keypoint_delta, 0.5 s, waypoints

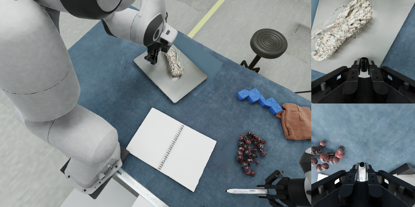R 355 733 6, -46 89 2, -1 2 -100, 13. L -11 735 551, 0 100 -2, -44 -2 -90, 15. Camera 802, -1 91 41, 100 1 0

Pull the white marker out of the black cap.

R502533499497500481498499507 L496519514507501518494500492
